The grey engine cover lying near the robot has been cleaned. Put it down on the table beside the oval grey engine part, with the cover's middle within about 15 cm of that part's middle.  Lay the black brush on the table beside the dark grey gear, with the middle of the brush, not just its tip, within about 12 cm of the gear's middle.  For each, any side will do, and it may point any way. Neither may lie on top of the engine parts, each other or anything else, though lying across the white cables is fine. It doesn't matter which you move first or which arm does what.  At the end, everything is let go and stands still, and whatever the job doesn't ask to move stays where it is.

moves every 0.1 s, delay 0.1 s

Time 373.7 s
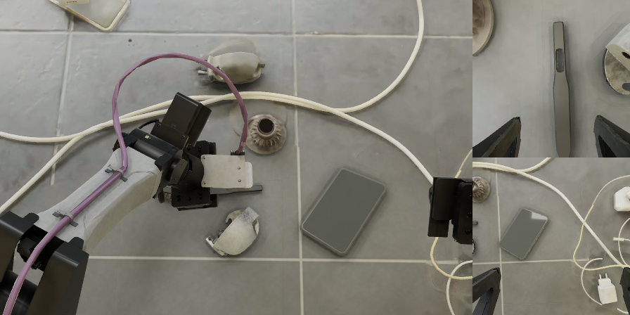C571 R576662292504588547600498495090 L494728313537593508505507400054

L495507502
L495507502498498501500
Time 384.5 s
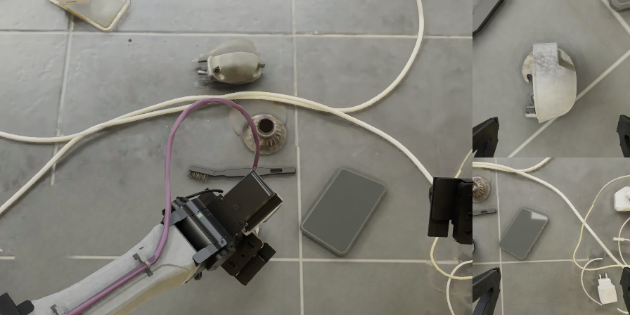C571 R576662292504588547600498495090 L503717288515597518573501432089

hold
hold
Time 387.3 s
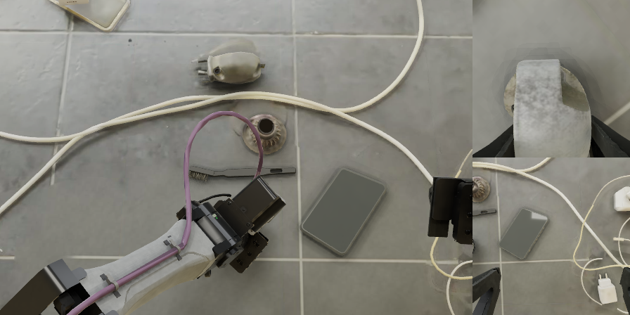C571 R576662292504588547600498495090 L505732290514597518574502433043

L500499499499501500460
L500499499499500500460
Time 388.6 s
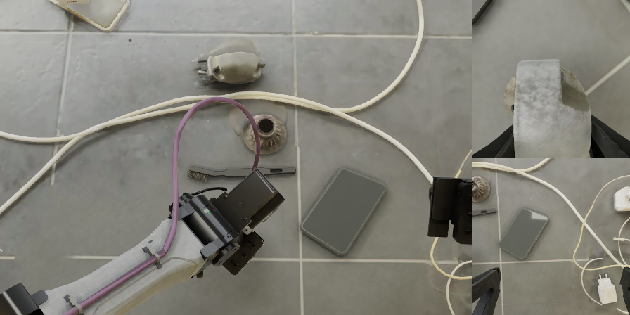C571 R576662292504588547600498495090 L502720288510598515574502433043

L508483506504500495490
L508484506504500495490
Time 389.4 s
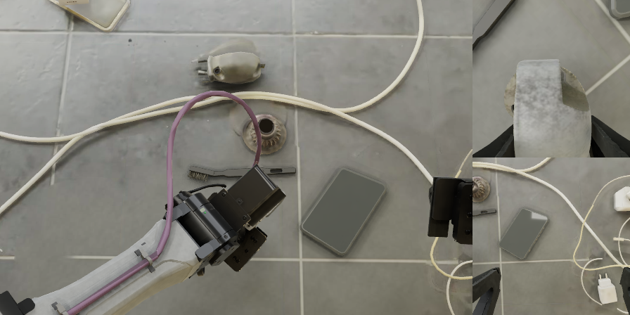C571 R576662292504588547600498495090 L504716289514597518574502433043

L500502499
L500503499
L500502499
L500503499
L499503499
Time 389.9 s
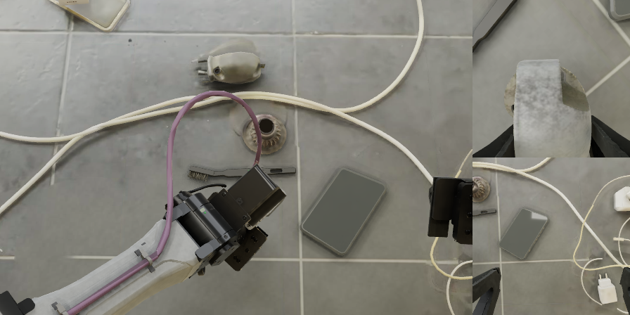C571 R576662292504588547600498495090 L504716289515597519574502433043

L499503499
L499502499
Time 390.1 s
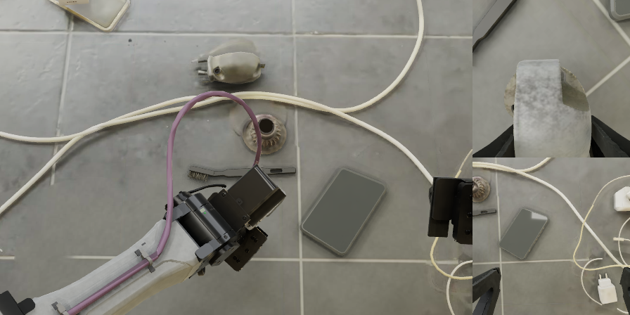C571 R576662292504588547600498495090 L504716289515597518574502433043

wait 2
L495501512499501500490
L491501525499503501490
L485501547500505501490
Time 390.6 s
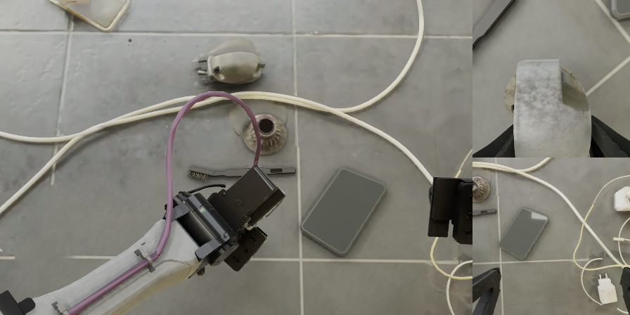C571 R576662292504588547600498495090 L503716290515597518575501433043

L481501565500508501490
L479502575500511501490
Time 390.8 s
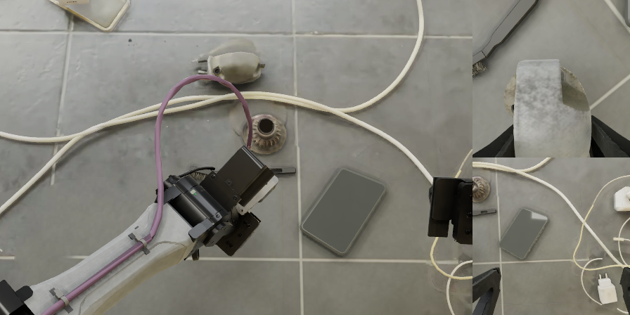C571 R576662292504588547600498495090 L501716298515597518575501434043

L477503576499514501490
L477506573498516501490
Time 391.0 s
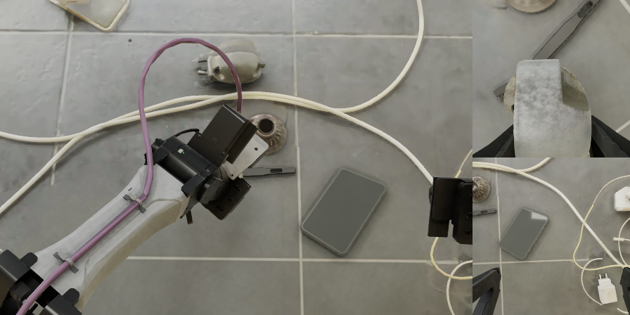C571 R576662292504588547600498495090 L497715311515597519574502433043

L478509570497517501490
L483523556497516501490
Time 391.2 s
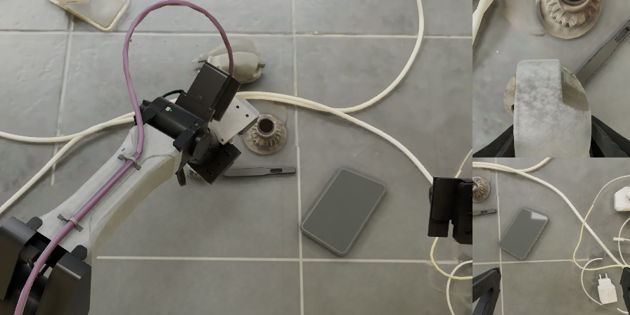C571 R576662292504588547600498495090 L494715325516597520571502430043

L488535542496514501490
L495541520495512501490
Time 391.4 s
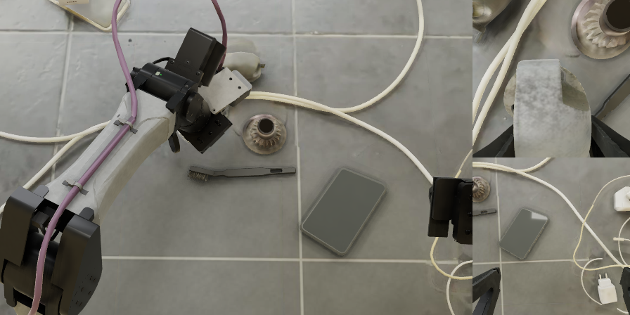C571 R576662292504588547600498495090 L491718337517597520568504426043

L501540509495509500490
L504530504497506499490
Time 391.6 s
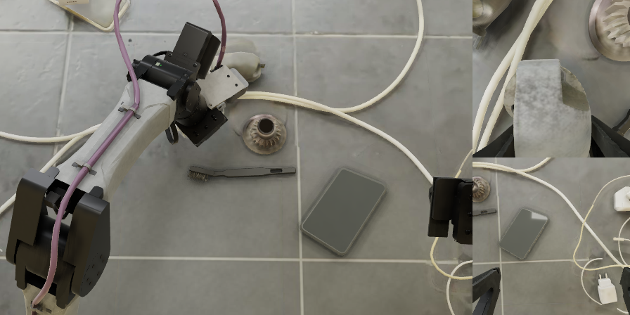C571 R576662292504588547600498495090 L489724339516597516564503423043

L505521506499504498490
L505517506500503498490
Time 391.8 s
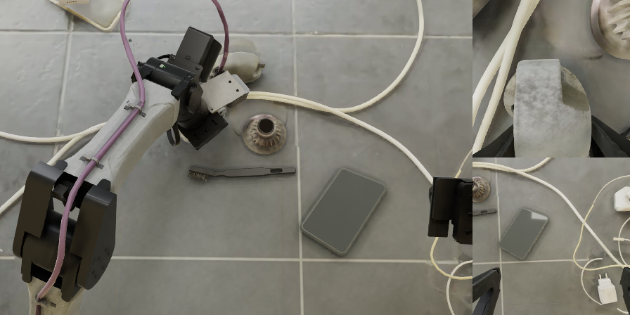C571 R576662292504588547600498495090 L490728340516598515563502422043

L504518503499503499490
L503519501498503499490
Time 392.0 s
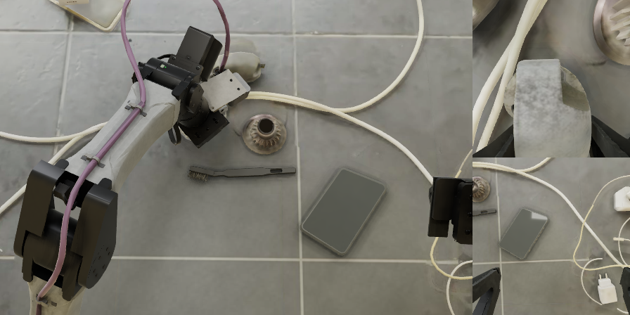C571 R576662292504588547600498495090 L490728341516597517563503422043

L502518499497503499490
L502517498497503499490
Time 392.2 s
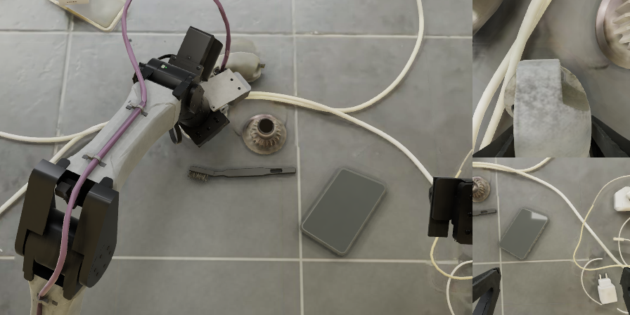C571 R576662292504588547600498495090 L491729341517597517562503422043

L501516497496502499490
L501516497496502499490
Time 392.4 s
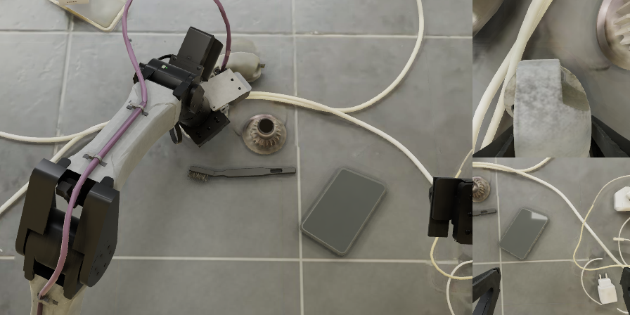C571 R576662292504588547600498495090 L491729342517597517562503422043

L501516496496502500490
L501515496496502500490
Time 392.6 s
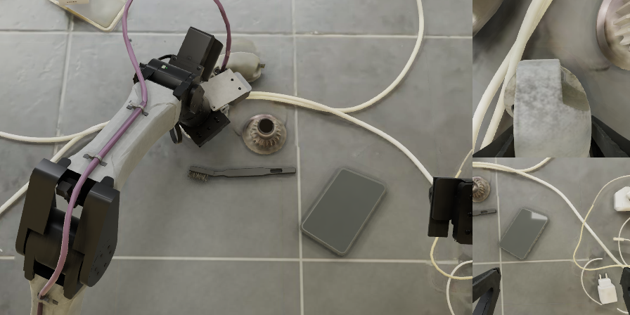C571 R576662292504588547600498495090 L491730342517597517562503422043

L500513497497502500490
L500506499
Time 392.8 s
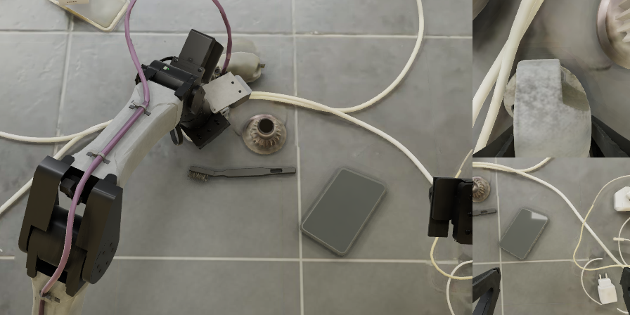C571 R576662292504588547600498495090 L491732341517597515561502421043

L500502499
L500502499
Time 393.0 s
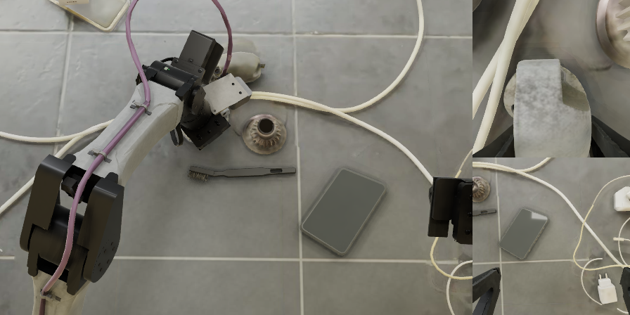C571 R576662292504588547600498495090 L491732341517597515561501421043

L500502499
L500502499
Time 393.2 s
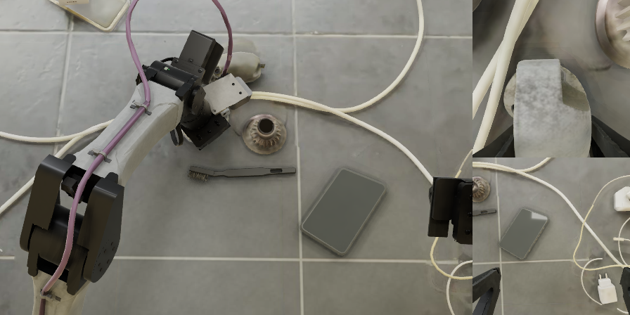C571 R576662292504588547600498495090 L491732341517597515561501420043

L500502499
L500502499
L500502500
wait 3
L499498499
L499495499
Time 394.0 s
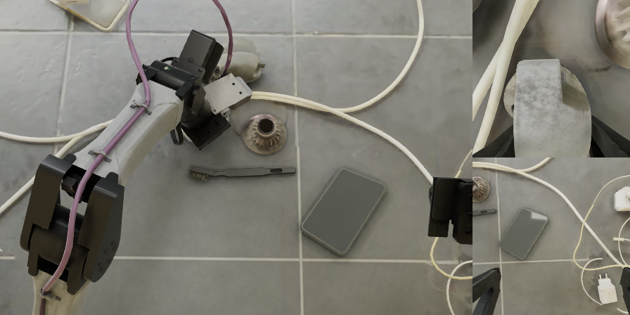C571 R576662292504588547600498495090 L491732341517597515560501420043

L499495499499500500538
L499495499499500500538
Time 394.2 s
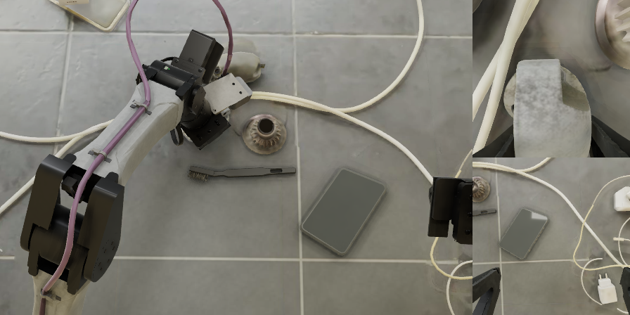C571 R576662292504588547600498495090 L491732341517597514560501420045

L498481498500500500533
L495469496
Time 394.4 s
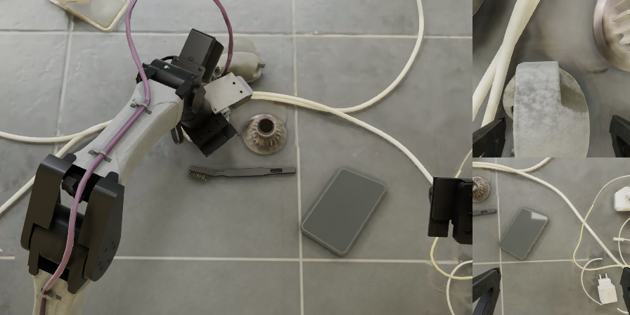C571 R576662292504588547600498495090 L492732341518597514560500420079

L489445492503497498500
L484423490507494494500
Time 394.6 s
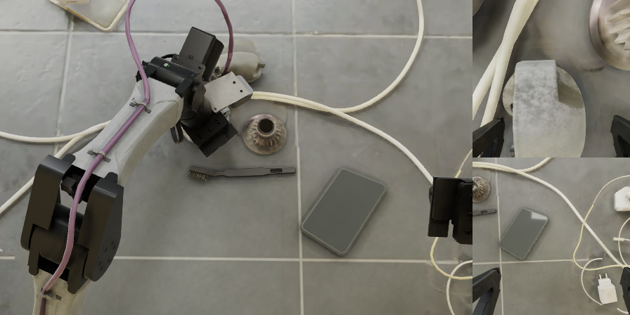C571 R576662292504588547600498495090 L491731341519597513560499420080

L478410486511492490500
L475407482514490487500
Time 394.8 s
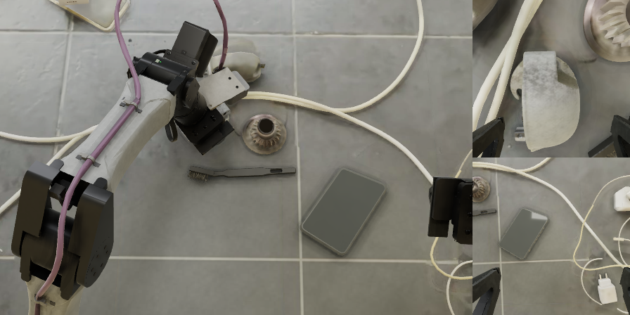C571 R576662292504588547600498495090 L489722340521597515562499421080

L477425481511491490500
L482445483507493493500
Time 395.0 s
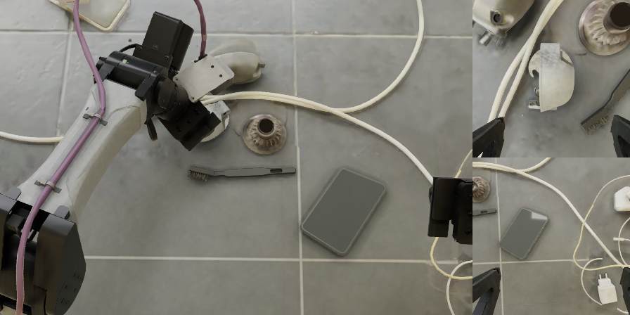C571 R576662292504588547600498495090 L485708337527594523565500424080

L489466488504496496500
L490479486
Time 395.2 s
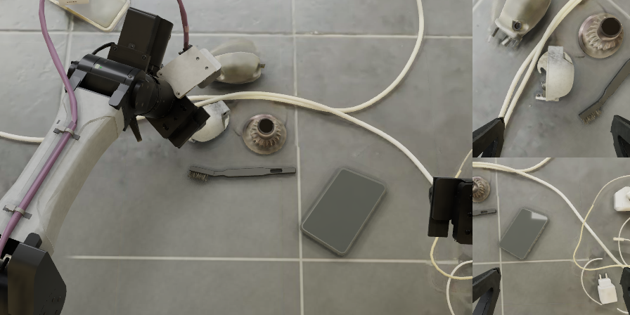C571 R576662292504588547600498495090 L483700337530591528567501426080

L492486487
L493486489
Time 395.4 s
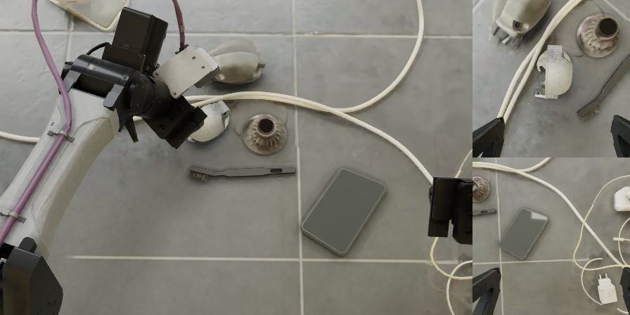C571 R576662292504588547600498495090 L482699336531591527567499426080

L495485491
L495485492
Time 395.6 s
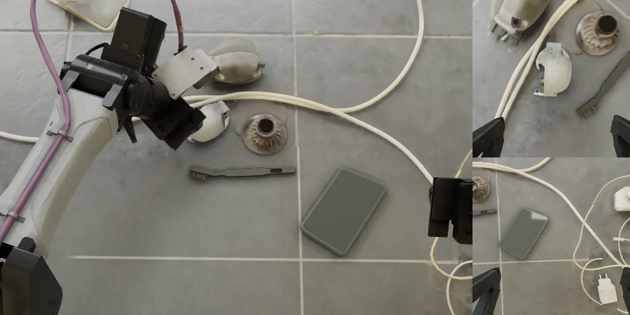C571 R576662292504588547600498495090 L482699335531591526567499426080

L495485492
L495484493
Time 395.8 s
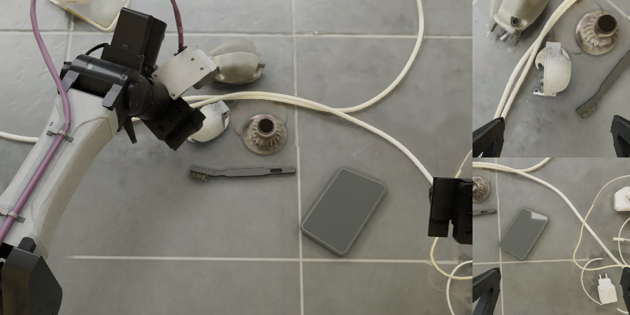C571 R576662292504588547600498495090 L482699335531591526567498426080

L496485494
L497490497
